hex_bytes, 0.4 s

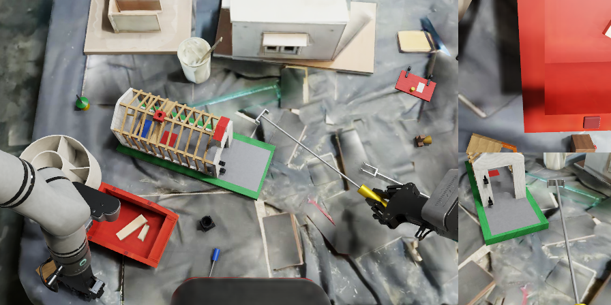R 270 771 172, -50 76 41, 64 0 77, 18. L -284 836 7, -15 92 -36, 92 0 -39, 22. Camera 853, -1 95 32, 100 1 0

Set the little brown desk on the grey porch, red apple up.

800800800800800800FFF7FA7F87FD7EC81F7F7FFF
